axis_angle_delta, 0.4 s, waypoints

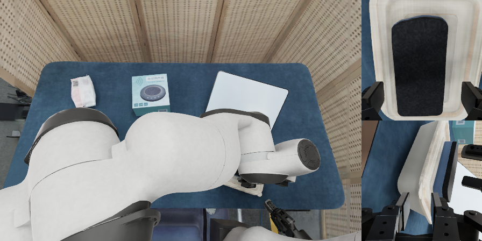R 151 -341 63, 78 54 -31, 25 18 95, 22. L 274 -237 95, 3 16 -99, -98 22 0, 74. Camera 145 -5 847, 38 2 -93, 8 -100 1

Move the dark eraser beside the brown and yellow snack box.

right position: 0.1 -0.1 0.1; rotation: -0.64 -0.77 0.00 0.2
left position: 0.1 -0.8 -1.9; rotation: -0.93 0.35 0.07 1.1; gripper: 6.7
